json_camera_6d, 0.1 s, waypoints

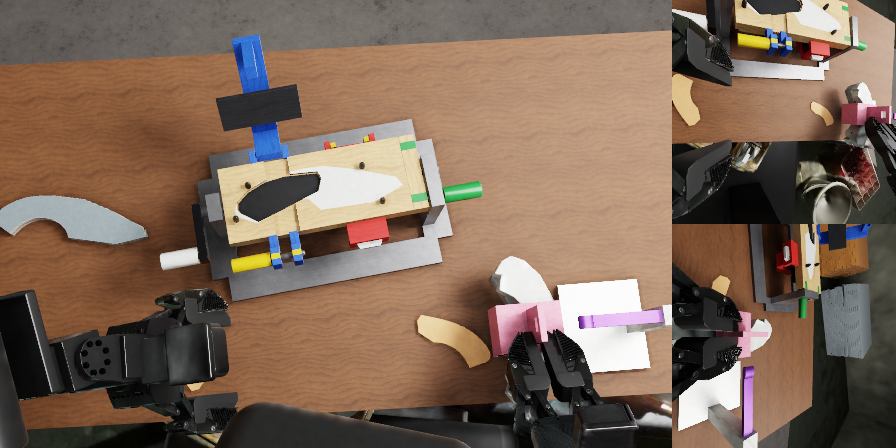R 225 132 922, -7 -68 73, 100 -8 2, 7. L -113 148 906, 51 11 85, 12 97 -20, 72. Camera 1266, 0 -20 -98
{"right": {"position": [0.225, 0.132, 0.922], "rotation": [-0.046, -0.724, -0.688, 0.996, -0.082, 0.020], "gripper": 0.007}, "left": {"position": [-0.113, 0.148, 0.906], "rotation": [0.851, -0.203, -0.484, 0.120, 0.973, -0.197], "gripper": 0.072}}

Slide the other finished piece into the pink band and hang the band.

{"right": {"position": [0.229, 0.133, 0.923], "rotation": [-0.044, -0.725, -0.688, 0.997, -0.077, 0.017], "gripper": 0.004}, "left": {"position": [-0.113, 0.147, 0.906], "rotation": [0.852, -0.202, -0.483, 0.120, 0.974, -0.195], "gripper": 0.071}}
